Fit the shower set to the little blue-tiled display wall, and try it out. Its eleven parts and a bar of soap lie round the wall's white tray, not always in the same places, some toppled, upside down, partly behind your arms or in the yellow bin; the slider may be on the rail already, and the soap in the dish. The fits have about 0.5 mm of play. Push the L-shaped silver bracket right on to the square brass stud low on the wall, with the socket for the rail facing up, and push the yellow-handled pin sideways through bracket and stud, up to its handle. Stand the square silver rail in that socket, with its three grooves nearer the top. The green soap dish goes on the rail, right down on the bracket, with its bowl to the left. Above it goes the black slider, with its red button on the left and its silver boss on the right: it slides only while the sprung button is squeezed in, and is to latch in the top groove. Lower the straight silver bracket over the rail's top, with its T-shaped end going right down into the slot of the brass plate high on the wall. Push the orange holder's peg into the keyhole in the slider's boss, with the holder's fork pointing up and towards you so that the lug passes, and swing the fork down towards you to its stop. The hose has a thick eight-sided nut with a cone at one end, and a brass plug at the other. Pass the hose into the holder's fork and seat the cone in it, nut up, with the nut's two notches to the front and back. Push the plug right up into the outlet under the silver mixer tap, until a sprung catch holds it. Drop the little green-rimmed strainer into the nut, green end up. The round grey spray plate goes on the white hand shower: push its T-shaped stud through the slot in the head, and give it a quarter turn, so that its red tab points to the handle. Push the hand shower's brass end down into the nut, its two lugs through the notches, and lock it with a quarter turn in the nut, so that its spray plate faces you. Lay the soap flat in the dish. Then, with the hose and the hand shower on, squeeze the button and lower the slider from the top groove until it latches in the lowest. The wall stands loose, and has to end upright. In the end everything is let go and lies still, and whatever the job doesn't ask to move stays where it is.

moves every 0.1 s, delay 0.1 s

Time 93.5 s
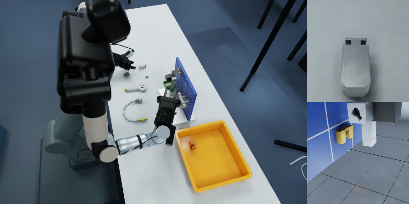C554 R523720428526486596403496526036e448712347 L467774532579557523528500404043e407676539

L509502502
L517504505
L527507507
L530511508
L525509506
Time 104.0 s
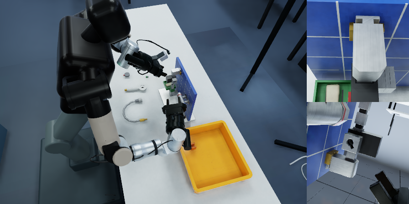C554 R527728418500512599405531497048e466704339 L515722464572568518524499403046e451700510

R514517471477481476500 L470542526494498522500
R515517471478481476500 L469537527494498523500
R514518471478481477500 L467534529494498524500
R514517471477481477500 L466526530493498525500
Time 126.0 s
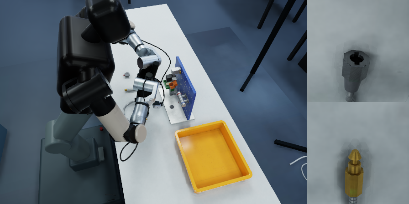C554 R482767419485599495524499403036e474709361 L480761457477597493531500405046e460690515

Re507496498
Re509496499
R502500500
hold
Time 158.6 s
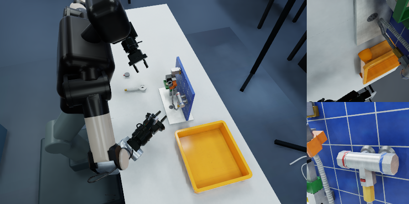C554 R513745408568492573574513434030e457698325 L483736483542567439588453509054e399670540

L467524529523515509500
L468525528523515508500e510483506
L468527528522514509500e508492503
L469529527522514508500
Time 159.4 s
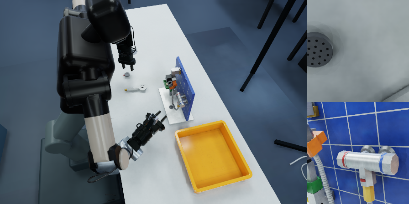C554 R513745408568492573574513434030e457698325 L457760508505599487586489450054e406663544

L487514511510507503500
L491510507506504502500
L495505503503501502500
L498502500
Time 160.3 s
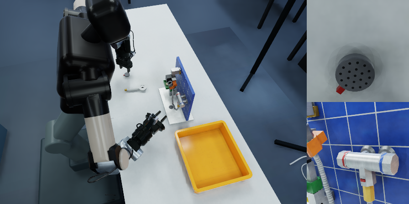C554 R513745408568492573574513434030e457698325 L452766513500600501582501442054e406669542

L505524505
L504529503
L503524501
L501517499
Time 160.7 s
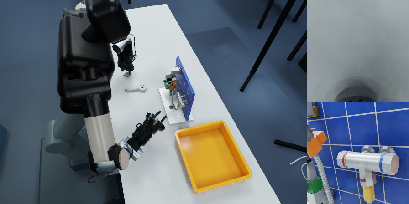C554 R513745408568492573574513434030e457698325 L453776515499600501582501442054e406676539

L501508499
L501503499
L502500500499501499460
L501500499499500499460
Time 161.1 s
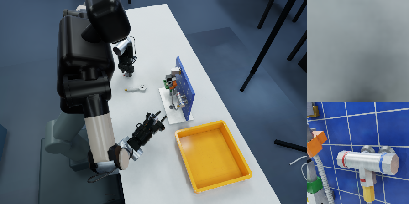C554 R513745408568492573574513434030e457698325 L454779515500600500582500442047e406678538

L500500501500500500460
L500500501500500500464
L500500501500500500464
L500500500500500500464
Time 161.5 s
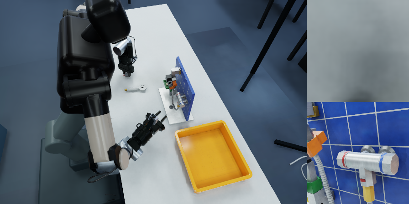C554 R513745408568492573574513434030e457698325 L454779514500600500581500442037e406678538

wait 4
L500490500
L500481500
L505473496501494500490
L508470491500488500490
L516481483499481499490
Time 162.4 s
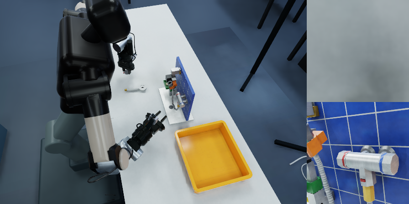C554 R513745408568492573574513434030e457698325 L455771513500600500585500448037e407675540

L521492478500474500490
L526496472499472499490
L527496473499472498490
L525497474500471499490
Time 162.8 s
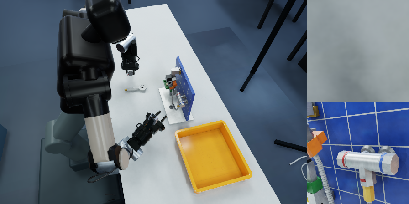C554 R513745408568492573574513434030e457698325 L463767504500600500599500485037e410684536

L525497474500471500490
L526496473499472499490
L526496473499472499490
L525497474499472499490
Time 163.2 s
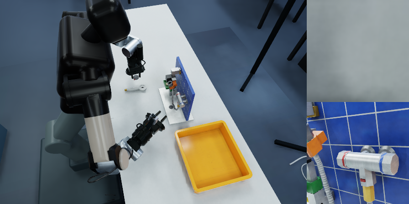C554 R513745408568492573574513434030e457698325 L473766494500600500596500529037e417696527

L525496474499473499490
L520497478500477499490
L517497482500481499490
L511498487499487500490e516500497
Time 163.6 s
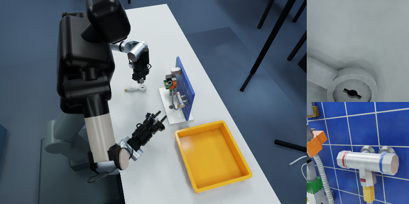C554 R513745408568492573574513434030e457698325 L482765485500600500578499563037e424704517

L509498491499492500490e515495504
L505499498501497500490
L501500498
hold
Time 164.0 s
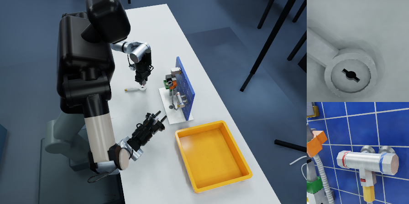C554 R513745408568492573574513434030e457698325 L485764482500600500570500571037e428704516

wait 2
L497511501
L494521503
L493523502
L496521501
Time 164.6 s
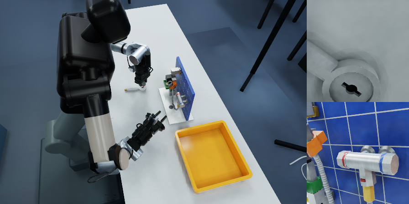C554 R513745408568492573574513434030e457698325 L483770483501600500570499571037e427705516

L499511499e500498502
L499503499e502497504
hold
hold
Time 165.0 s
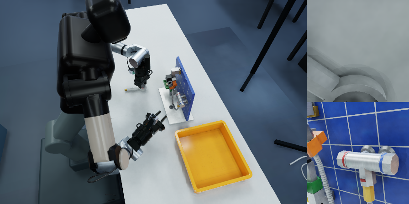C554 R513745408568492573574513434030e457698325 L483774483500600500570500571037e426705516

hold
L501501500
L500502500
L500502501499500500490
L500502501
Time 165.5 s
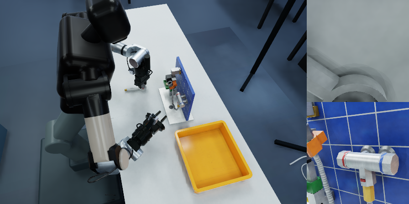C554 R513745408568492573574513434030e457698325 L483774483500600500571500571037e426705516

L500503501
L500503501
L500503500
L499503500
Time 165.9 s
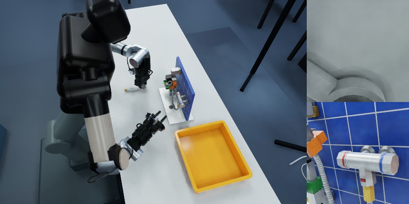C554 R513745408568492573574513434030e457698325 L483775483500600499570500571037e426705517

L500500500
hold
L500499500
L499499500
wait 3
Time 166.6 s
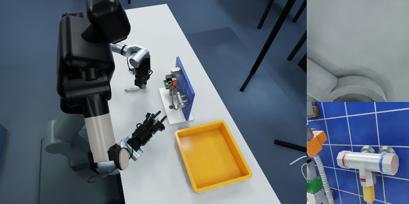C554 R513745408568492573574513434030e457698325 L483775483500600499571500571037e426705517

L499500500
L499501500500501500490
L499502500500503500490
L500502501500499500490
L500503501500495500490
L501502501500498500490
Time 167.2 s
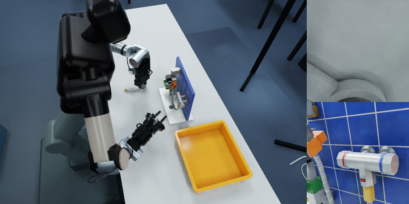C554 R513745408568492573574513434030e457698325 L483775483500600499570500571037e426705517

L501501500500502500490
L502501499500503500490
L502502498500503500490
L501502497500500499490
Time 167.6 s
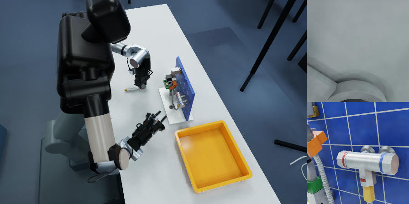C554 R513745408568492573574513434030e457698325 L483776484500600500571500571037e426705516

L501502497499496499490
L499503497499498500490e501499502
L499503498500502500490
L500502500
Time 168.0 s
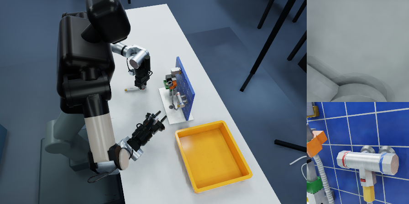C554 R513745408568492573574513434030e457698325 L483777483500600499569500572037e426705516

hold
hold
hold
hold
hold
L500500500
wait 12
L500500500500515500490
L500500500500530500490
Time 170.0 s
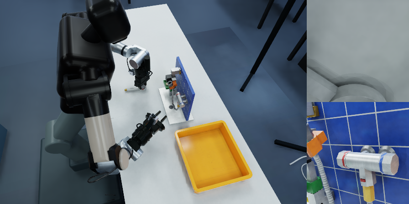C554 R513745408568492573574513434030e457698325 L483777483500600499574500567037e427704517

L500500500500533500490
L500501501501534500490
L500501501501534500490
L500500500500533500490
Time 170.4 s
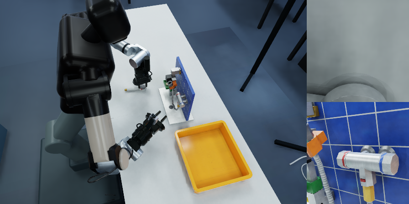C554 R513745408568492573574513434030e457698325 L483777483500600500597500523037e431700522

L500500500500533500490
L500500501500534500490
L500501501500534500490e507495503
L500500500501534500490e506495502
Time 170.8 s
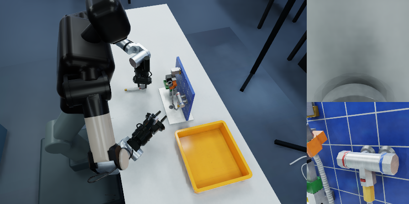C554 R513745408568492573574513434030e457698325 L482777483500600499596500470037e435695525

L500500500501533500490
L500500500500533500490
L500500501500534500490
L500501501500534500490
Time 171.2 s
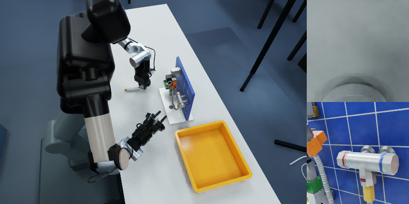C554 R513745408568492573574513434030e457698325 L482777483500600500568500427037e438693526

L500501500500518500490
L500500500500503500490
hold
hold
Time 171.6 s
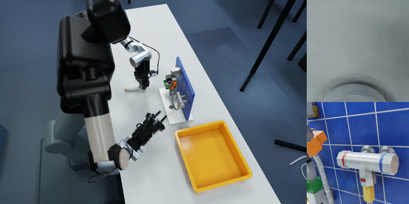C554 R513745408568492573574513434030e457698325 L482777483500600500549499413037e440691527

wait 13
L500500500500484500490
L500500500500469500490
L499500499500481500490
L499500499500496500490
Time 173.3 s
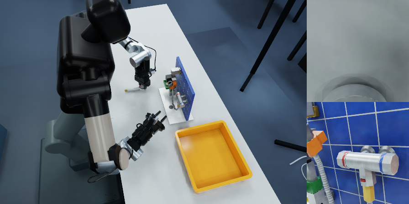C554 R513745408568492573574513434030e457698325 L483777483501600500570499428037e439692527

hold
hold
L500500500
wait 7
L500500500500500500514
L500500500500500500510
L500500500500500500507
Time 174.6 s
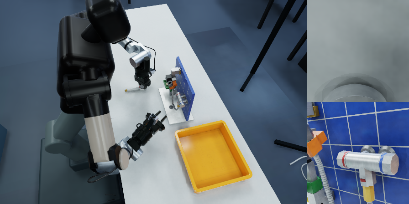C554 R513745408568492573574513434030e457698325 L483777483501600500571499430042e438693527

hold
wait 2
L500490500
L500480500
L501477501499489498494
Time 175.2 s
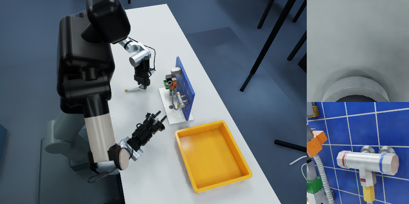C554 R513745408568492573574513434030e457698325 L482775483500600500571500430046e438692527

L500478501498478498494
L497486501496467498500
L497493500495459497500
L495496500495457498500
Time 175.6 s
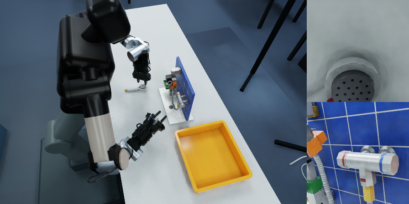C554 R513745408568492573574513434030e457698325 L482767483504600496593495463040e433691529

L495496499495457498500
L495496498495457497500
L495496499494457497500e468517486
L494496499494457497500e467519481
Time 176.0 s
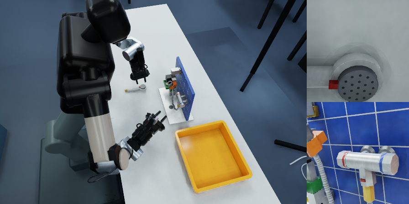C554 R513745408568492573574513434030e457698325 L481765483512599494595490529040e422695527

L494496499494456498500
L495496498494456498500
L495496498495456497500
L495496498495458497500
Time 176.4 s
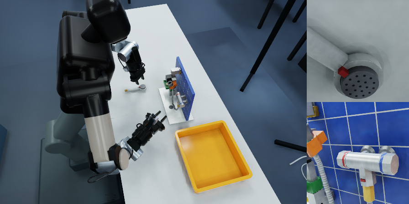C554 R513745408568492573574513434030e457698325 L479763483520598497555492583040e410703518

L495496498494459498500
L496496499495464498500
L497496499496470498500e487512468
L498497499497479499500
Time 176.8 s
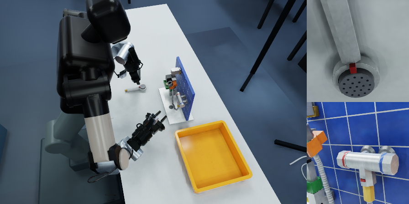C554 R513745408568492573574513434030e457698325 L478761483524597502501498600040e403709506

L498499499498486499500
L499499500500493499500
hold
hold
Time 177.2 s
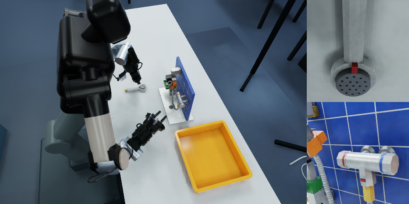C554 R513745408568492573574513434030e457698325 L477761483524597504483500599040e400711500

hold
L493504498
L487509497
L478515496
L471519495
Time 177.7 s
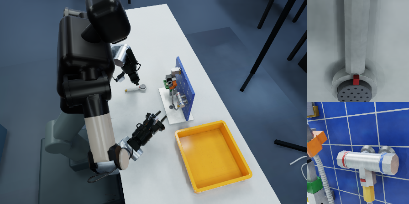C554 R513745408568492573574513434030e457698325 L474763482525597504483500599040e396710499

L467524494
L467526494
L478528497
L490529499
